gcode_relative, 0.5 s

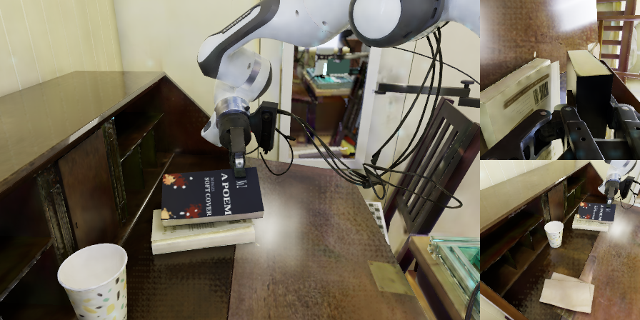R 493 -237 103, -15 90 -40, -4 40 92, 31. Camera 443 396 428, 7 -91 -41, -100 -8 0

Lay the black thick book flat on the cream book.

G91 G1 X-0.7 Y-0.5 Z-8.5 A0.3 B-0.2 C-0.2 S44.8
